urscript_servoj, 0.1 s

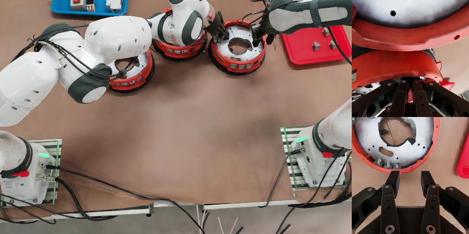R joints 36 -16 -11 -152 -4 136 20, 358 -345 158, -2 1 -100, 16 -99 -1, 38. L joints -62 64 8 -63 -41 155 -107, 470 -240 50, 13 -55 -83, 96 -13 24, 0. Camera -249 8 1085, 34 -2 -94, -7 -100 0
servoj([0.6348, -0.2733, -0.1889, -2.6615, -0.0711, 2.3773, 0.3502]) # right
rq_move(139) # right
servoj([-1.0822, 1.1100, 0.1334, -1.0911, -0.7150, 2.7134, -1.8601]) # left
rq_move(254) # left

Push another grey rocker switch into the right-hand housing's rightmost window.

servoj([0.5524, 0.0539, -0.2958, -2.3490, 0.0688, 2.3070, 0.0909]) # right
servoj([-1.0819, 1.1157, 0.1338, -1.1211, -0.7112, 2.6951, -1.8556]) # left
rq_move(255) # left
